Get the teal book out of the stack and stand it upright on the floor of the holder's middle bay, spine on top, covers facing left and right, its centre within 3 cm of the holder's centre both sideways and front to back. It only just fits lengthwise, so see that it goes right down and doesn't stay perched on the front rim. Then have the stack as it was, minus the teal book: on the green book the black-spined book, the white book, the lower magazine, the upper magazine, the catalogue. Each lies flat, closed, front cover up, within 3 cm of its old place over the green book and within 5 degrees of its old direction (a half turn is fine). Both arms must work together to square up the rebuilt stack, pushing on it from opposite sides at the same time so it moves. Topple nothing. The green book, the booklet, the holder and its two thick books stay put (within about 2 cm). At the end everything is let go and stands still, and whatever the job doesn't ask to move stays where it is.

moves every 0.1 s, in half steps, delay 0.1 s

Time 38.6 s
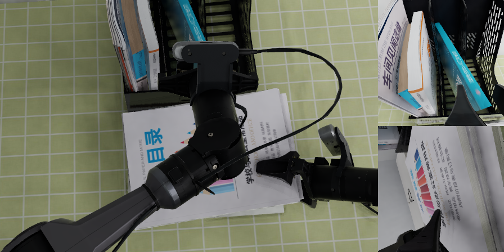C573 R537753306417552518549585480088 L506708345493556582599510501037

R518492489504506501500 L499510452476530512500
R527492488506506502505 L495512454476530512500
R534490488509506502505 L490512457476532512500
R541490489510508500500 L483514460476532512500
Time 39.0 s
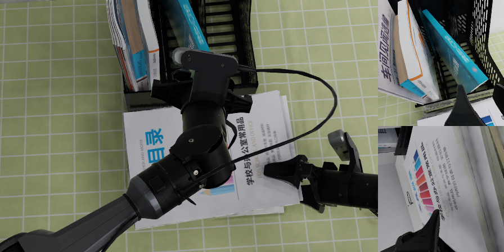C573 R542754304419554522550584477093 L505710338501566575597517484037

R541482489513506502500 L481514463477532510500
R546486492514506498500 L477516465479532511505
R546486495515506496500 L475518466479534511505
R536490505500510493500 L471520468480534510511
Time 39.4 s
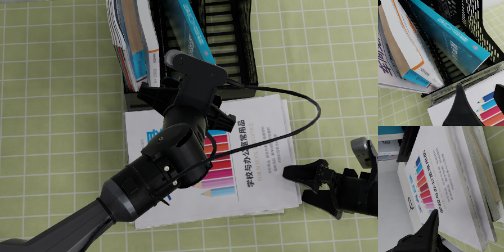C573 R550751303420553529548585477093 L501714333507576565592521465041

R528496516483514490500 L470520470480534510509
R525498527471520488500 L467522470481534508513
R527502533468522483500 L465522471481536508510
R525504534468524483500 L463524472481536508514
